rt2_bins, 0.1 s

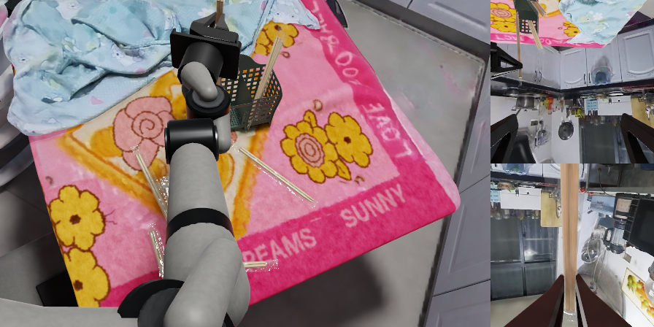R 513 121 314, 69 72 -10, -72 68 -8, 9. L 274 258 450, 78 3 -62, -2 100 1, 89. Camera 226 -291 788, 35 32 -88, 84 -52 15

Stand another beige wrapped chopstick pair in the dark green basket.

0 128 130 128 128 126 129 242 128 128 128 128 128 128 3
